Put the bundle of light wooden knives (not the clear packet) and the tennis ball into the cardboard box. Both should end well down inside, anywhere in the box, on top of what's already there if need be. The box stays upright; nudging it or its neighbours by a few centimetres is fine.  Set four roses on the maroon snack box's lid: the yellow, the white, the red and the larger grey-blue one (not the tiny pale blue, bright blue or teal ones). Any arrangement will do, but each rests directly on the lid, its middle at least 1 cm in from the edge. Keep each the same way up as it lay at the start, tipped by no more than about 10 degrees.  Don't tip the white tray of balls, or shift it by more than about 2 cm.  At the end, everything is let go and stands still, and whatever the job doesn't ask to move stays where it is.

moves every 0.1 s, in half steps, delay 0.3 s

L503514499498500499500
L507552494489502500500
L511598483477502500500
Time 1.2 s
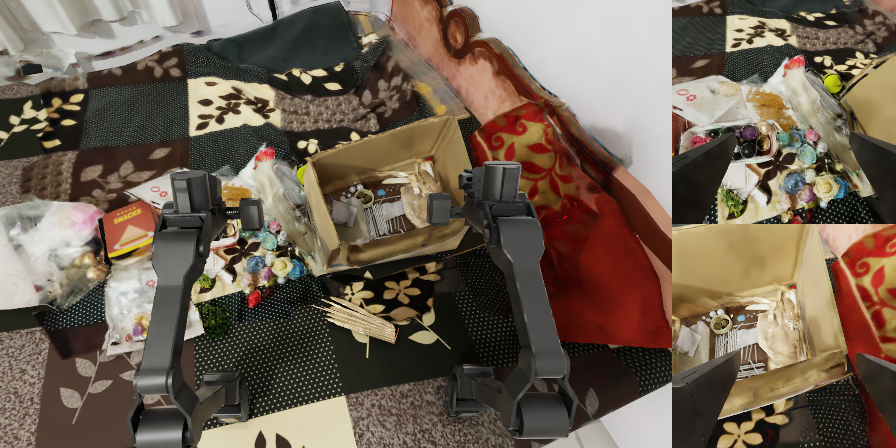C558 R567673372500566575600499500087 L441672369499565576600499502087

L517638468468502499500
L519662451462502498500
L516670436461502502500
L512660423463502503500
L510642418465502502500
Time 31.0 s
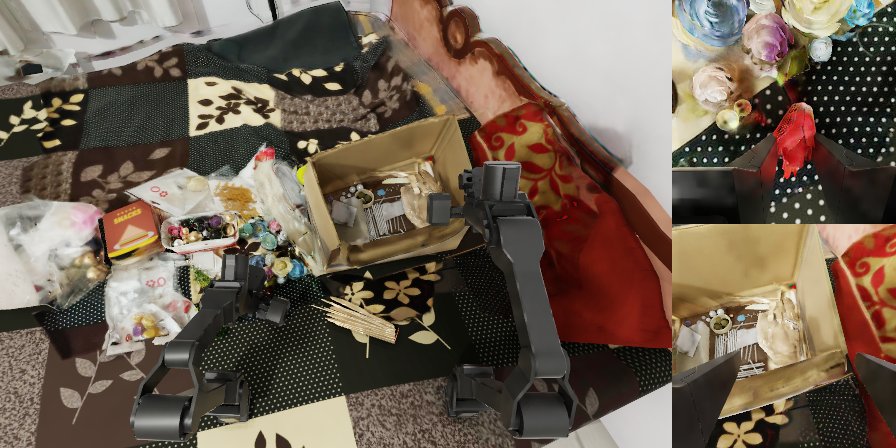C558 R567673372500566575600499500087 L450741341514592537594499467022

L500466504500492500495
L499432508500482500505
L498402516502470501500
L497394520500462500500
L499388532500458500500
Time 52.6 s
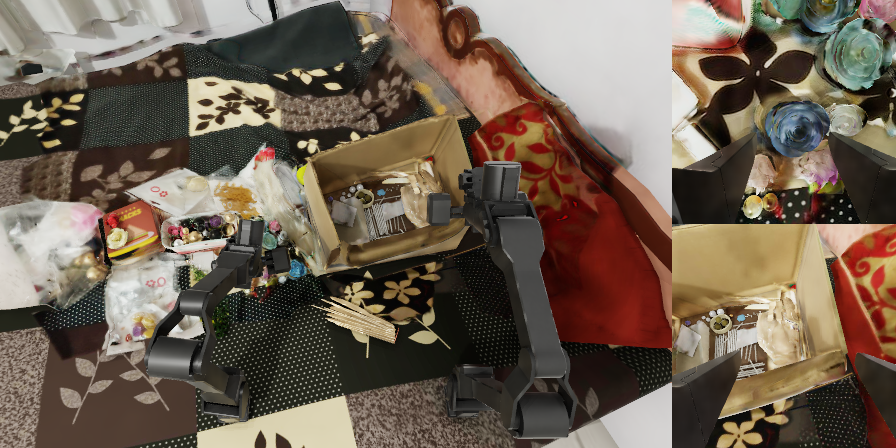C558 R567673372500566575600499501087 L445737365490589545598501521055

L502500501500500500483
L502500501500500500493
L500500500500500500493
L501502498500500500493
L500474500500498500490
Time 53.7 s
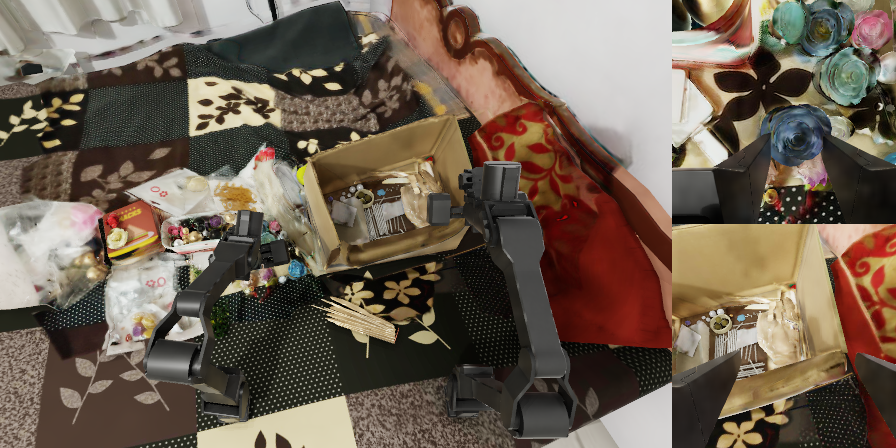C558 R567673372500566575600499501087 L444725366487589543596501527032

L485406522500472500490
L489444513500484500490
L496482505
hold
hold
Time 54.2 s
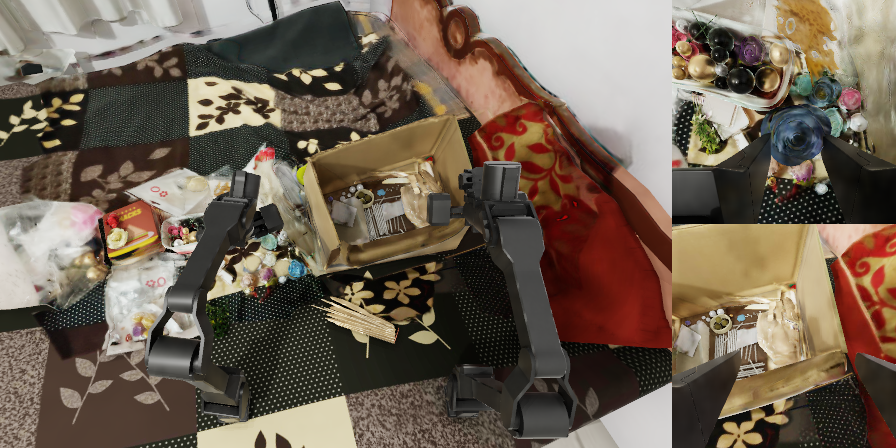C558 R567673372500566575600499501087 L442703371478589540589502546032

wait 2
L488498508500498500490
L457494533500494500490
L412490560498490499490
L366490579498488499490
L325496580498486499490
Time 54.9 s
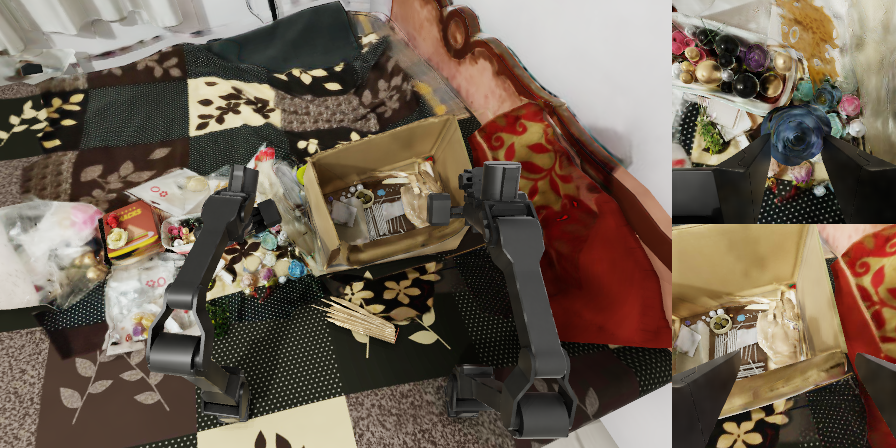C558 R567673372500566575600499501087 L438703374477589539588502547032

L296504567500484500490
L285510541502484501490
L297514516502486501490
L334514498502490501490
L397510495
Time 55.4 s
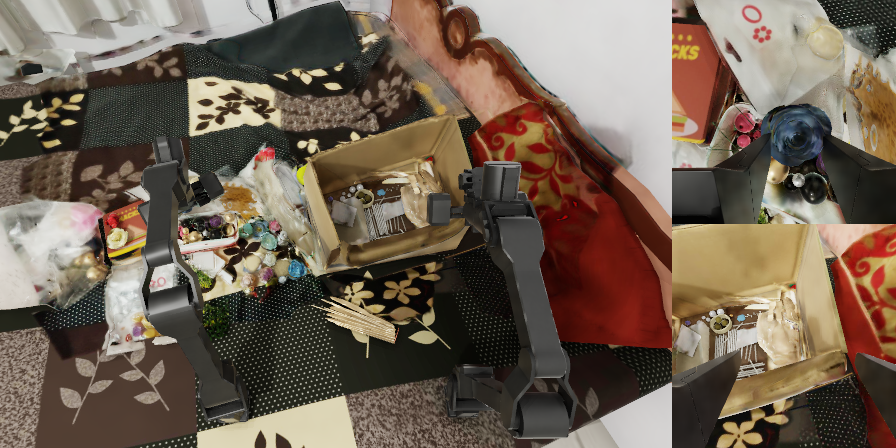C558 R567673372500566575600499501087 L395704391474590535581501558031

L460506497
L495500502
hold
hold
hold
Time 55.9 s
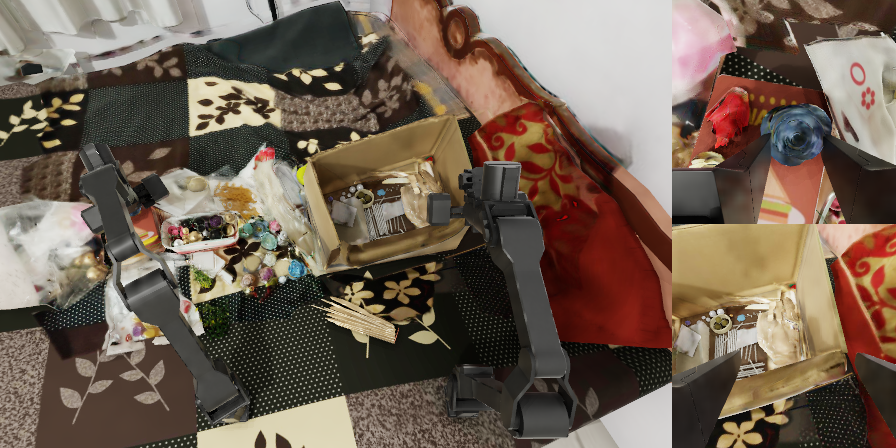C558 R567673372500566575600499501087 L371707390472590535579501562031

hold
L500510500
L498518499500498500490
L500520500
L500514500
L500506500500498500524
L500500500500500500524
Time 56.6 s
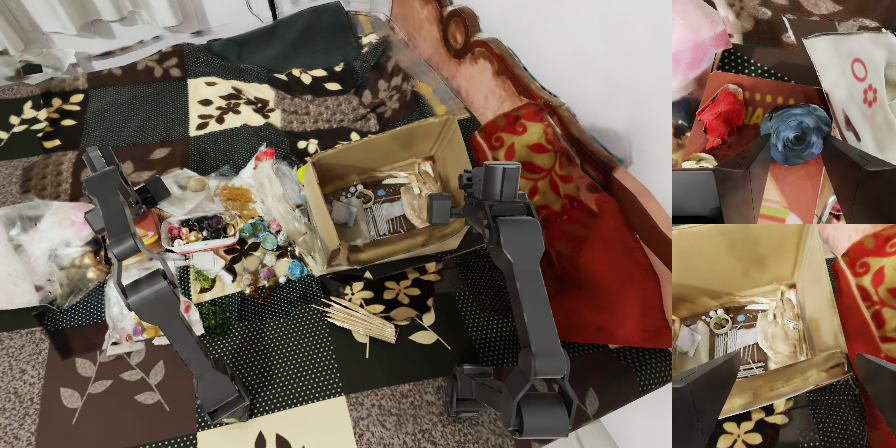C558 R567673372500566575600499501087 L372710390472590534578500562031

L500498500500500500517
hold
hold
hold
hold
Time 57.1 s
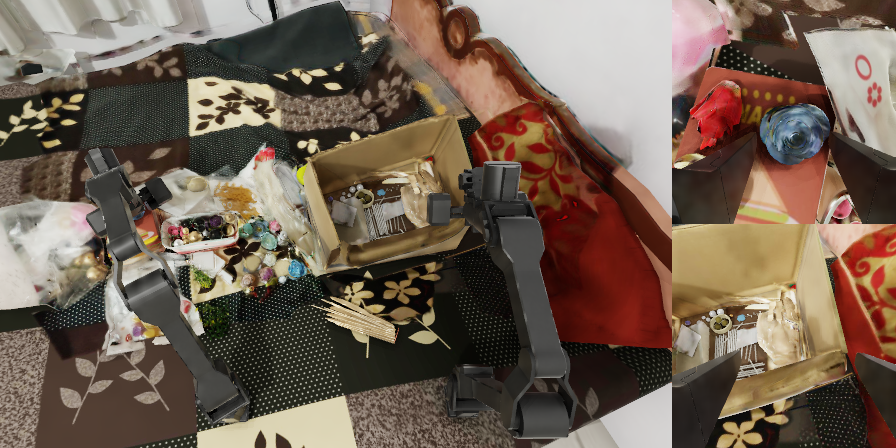C558 R567673372500566575600499501087 L372711390472590534578500563054

hold
L508468490
L518438481
L533420465
L543418455
L550424442500500500490
L556428438500500500490
L557432436
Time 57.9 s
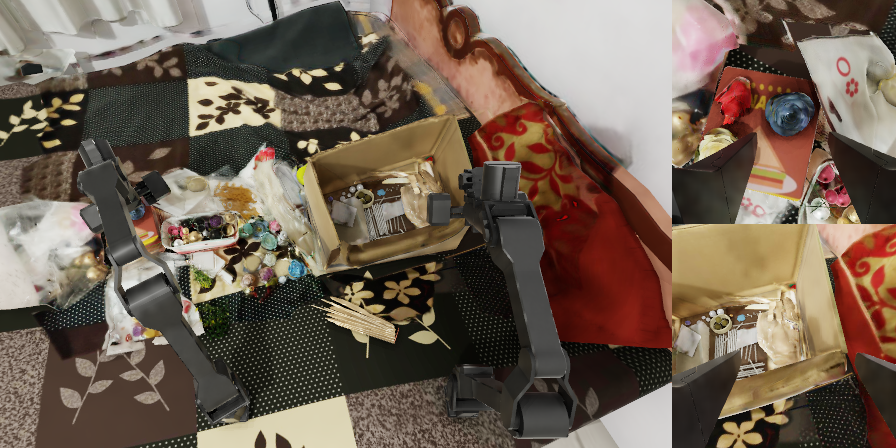C558 R567673372500566575600499501087 L377697384472590534578500562054

L557436436
L558440434
L558440434
L535464460
L512488485
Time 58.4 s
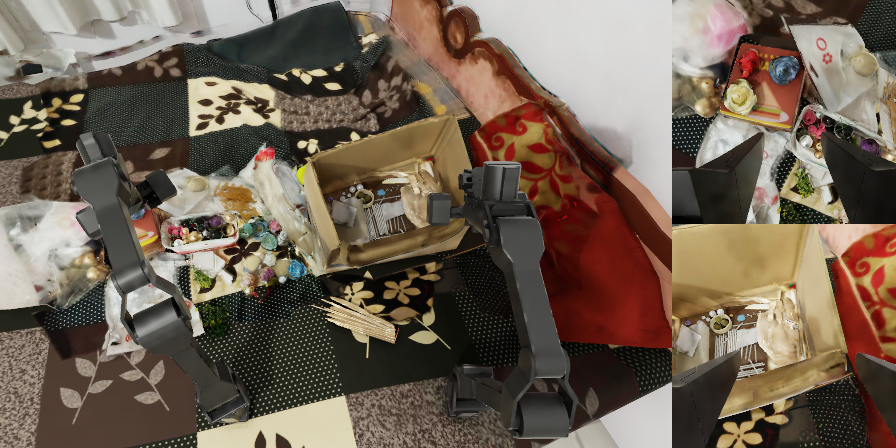C558 R567673372500566575600499501087 L391679369472590535578501562043

hold
hold
hold
hold
L512512509501502498500
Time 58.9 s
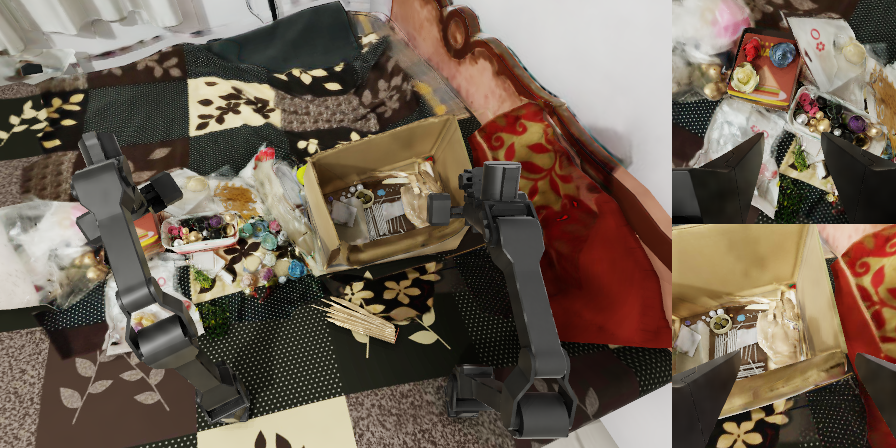C558 R567673372500566575600499501087 L396674364472589535578501562043

L546542531498510495500
L596580552493518491500
L643612557487526489500
L674636544484530487500
L687648516482532491500
L682644485481532493500
L659630461482528495500
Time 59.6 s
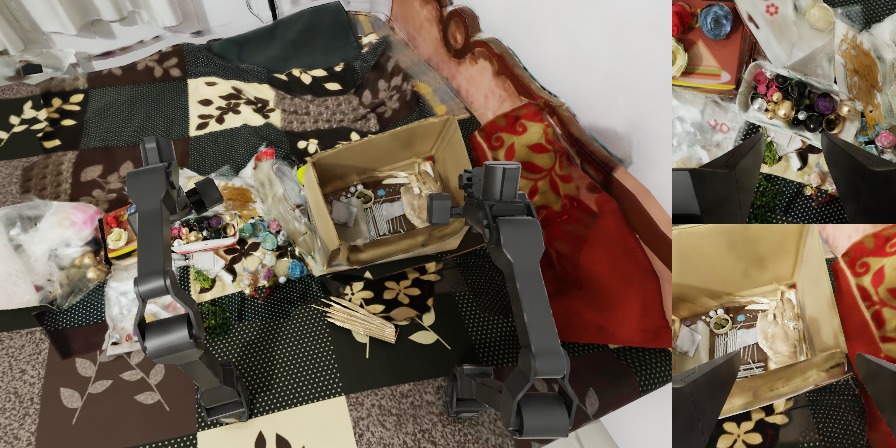C558 R567673372500566575600499501087 L422696374484594531587499548043

L618600451488520498500
L570560463492512499500
L527524485496506500500
L503502497
hold
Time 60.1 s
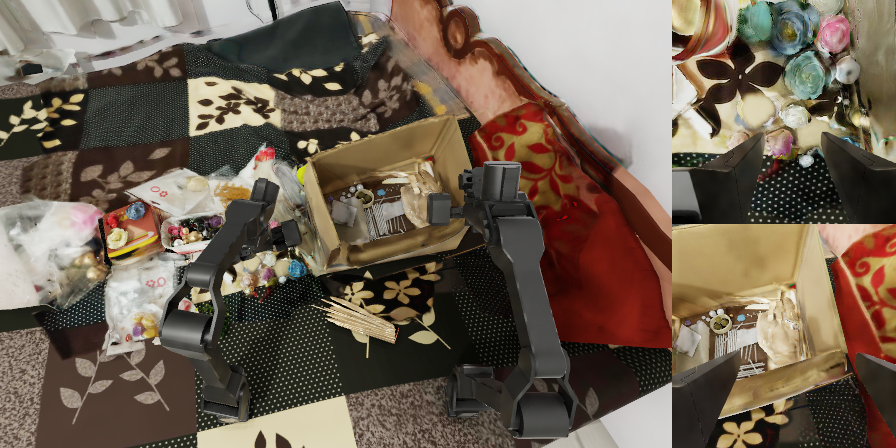C558 R567673372500566575600499501087 L456724366492597521596501529043

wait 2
L499510504
L496522509
L494530510
L495530509
L495528509
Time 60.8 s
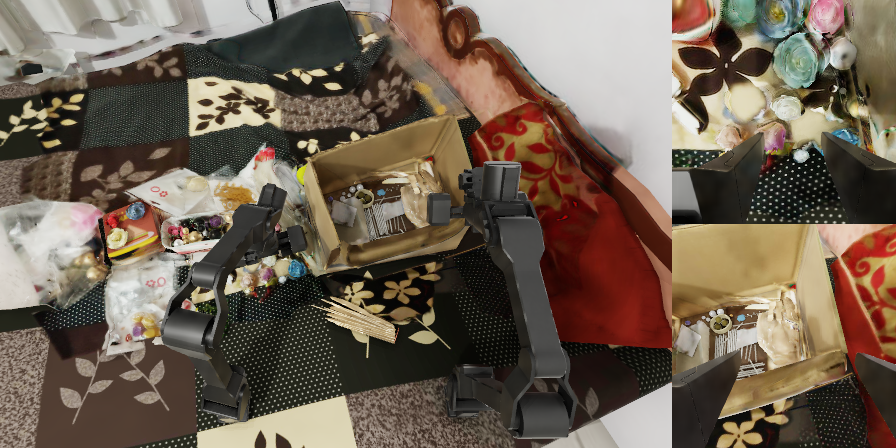C558 R567673372500566575600499501087 L456726366492597521596501529043

L494526510
L495522507
L498524506
L497526507
L498524506
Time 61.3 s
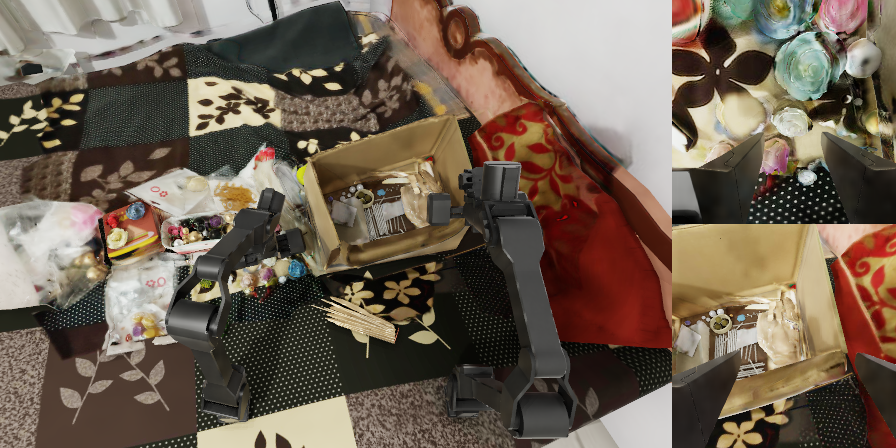C558 R567673372500566575600499501087 L455733368492597521596502529043

L499520504
L498520506
L500512504502500501469
L500504500502498501469
L500500500500500500483
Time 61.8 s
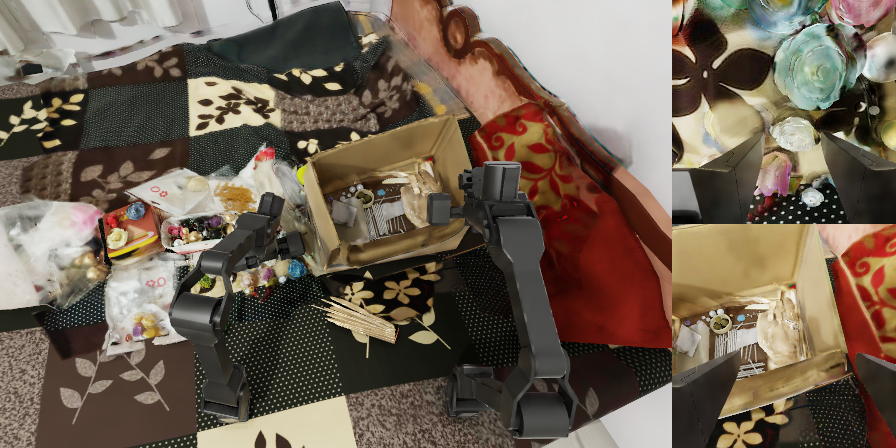C558 R567673372500566575600499501087 L454738369492597521596502529043

L500500500500500500491
L500500500500500500492
L500500500500500500492
L497472501
L497444503
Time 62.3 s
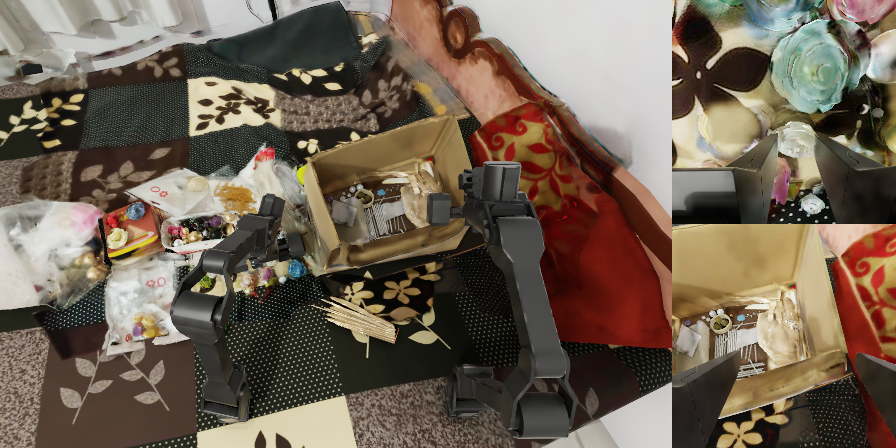C558 R567673372500566575600499501087 L454739369492597521596502529022

L489414511501498498490
L480404512498496499490
L467402526
L458410531500496500490
L446422539502496501490
L438432545500494500490
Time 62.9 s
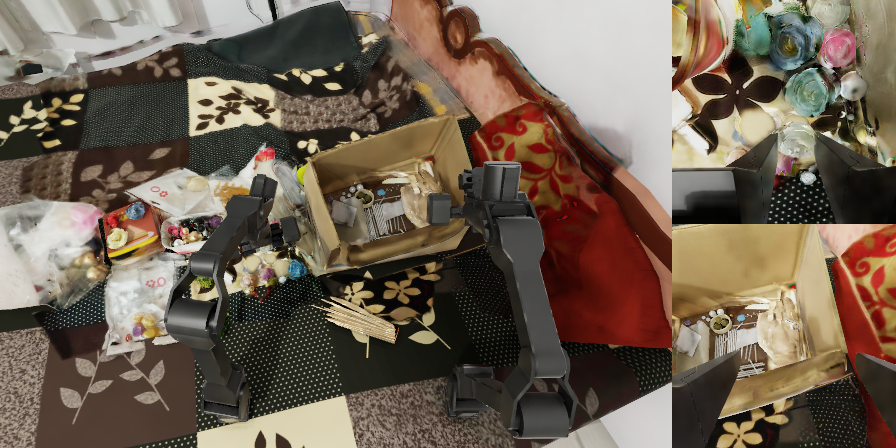C558 R567673372500566575600499501087 L451719373492597521595502531022

L461462530
L487488510
L504502500
hold
hold
